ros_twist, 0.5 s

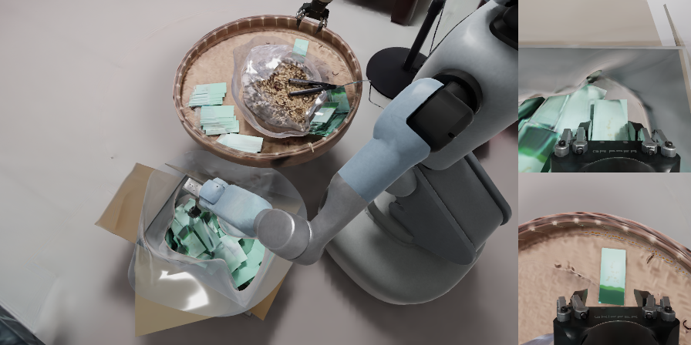R 588 -105 548, 29 -4 -96, -76 -62 -20, 67. L 417 588 239, 41 16 -90, 36 -93 0, 51. Camera -78 682 1406, 35 -29 -89, -65 -76 -1

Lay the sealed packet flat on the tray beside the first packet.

right_twist: {linear: {x: -0.095, y: 0.074, z: 0.053}, angular: {x: 0.40, y: -0.36, z: 0.53}}
right_gripper: {position: 0.068}
left_twist: {linear: {x: 0.006, y: -0.012, z: 0.114}, angular: {x: -0.06, y: -0.08, z: -0.03}}
left_gripper: {position: 0.041}
